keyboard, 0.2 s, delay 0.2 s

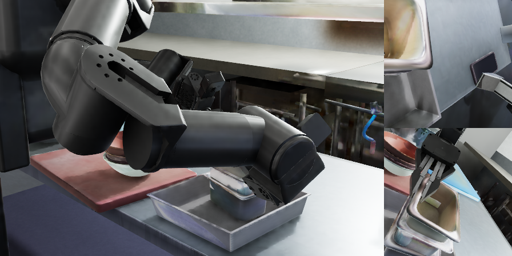R 107 343 899, -19 29 94, 64 76 -11, 105. L 81 386 1054, 41 62 -67, -88 8 -47, 12. Camera 533, 0 29 96, 100 0 0

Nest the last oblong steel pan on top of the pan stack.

R> x1 L> r1 w2 z28
